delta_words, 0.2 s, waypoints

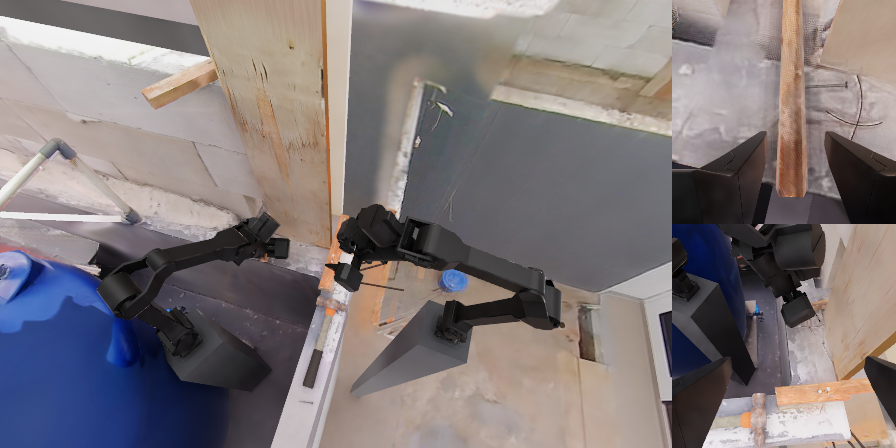R 7 689 320, -70 65 28, 36 -1 93, 86. L -224 929 440, 3 89 46, 100 1 -7, 36. Camera 975, 1 87 49, 100 -1 0

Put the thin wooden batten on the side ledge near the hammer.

R right 0 L down 14 away 9 tipaway 0 open 1
